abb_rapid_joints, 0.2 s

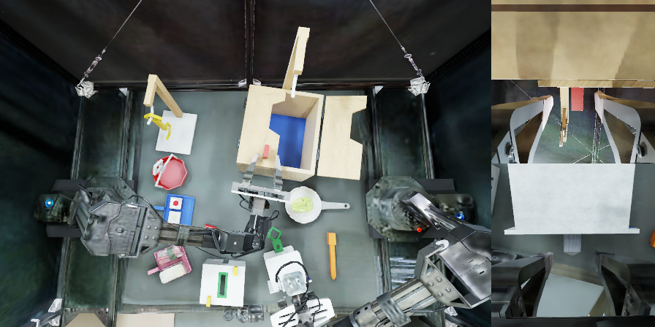R joints 38 18 2 -9 73 117, -244 -121 103, 16 3 -99, 26 -96 1, 42. L joints -10 38 -5 90 90 57, 131 -44 212, 98 -17 0, 17 98 0, 42. Camera -1 1 881, 17 2 -98, 0 -100 -2
T_ROB_R: MoveAbsJ [38.3,18.1,2.1,-9.0,72.6,117.2], vmax, fine, tool0;
T_ROB_R: g_MoveTo 41.7;
T_ROB_L: MoveAbsJ [-9.6,38.0,-5.0,89.7,89.7,57.3], vmax, fine, tool0;
T_ROB_L: g_MoveTo 42.5;

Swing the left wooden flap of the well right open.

T_ROB_R: g_MoveTo 42.2;
T_ROB_L: MoveAbsJ [-8.4,37.1,-4.4,90.2,89.1,57.2], vmax, fine, tool0;
T_ROB_L: g_MoveTo 41.6;
